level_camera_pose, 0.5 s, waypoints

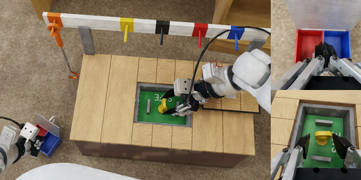R 86 956 358, -67 74 -2, -2 1 100, 47. L -310 1153 314, 29 85 44, 84 0 -54, 3. Camera 1184, 0 92 39, 100 0 0
R522739340433574498498501600047 L422788329529585544584500446003

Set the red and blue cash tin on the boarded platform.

R529729336441573535551499586048 L424761330529585545584500446000
